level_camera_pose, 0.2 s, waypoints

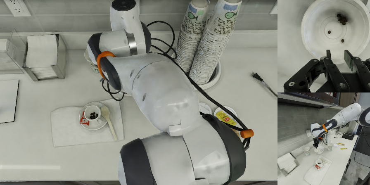R -56 810 518, -1 100 0, -95 -1 -32, 35. Camera 893, -1 89 45, 100 1 0
R486702380499600500405499468035

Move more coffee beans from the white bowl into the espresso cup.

R487706370500600500400500506042
